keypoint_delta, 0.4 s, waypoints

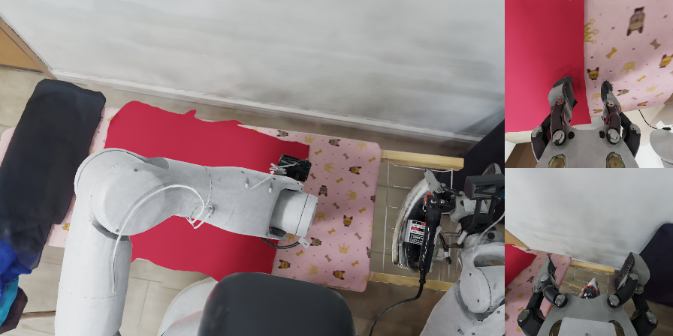R 407 956 215, -9 24 97, 100 3 9, 120. L 79 1122 131, 8 99 6, 95 -6 -31, 47. Camera 1139, 0 98 21, 100 0 0

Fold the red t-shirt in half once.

L499504501456502516546497486
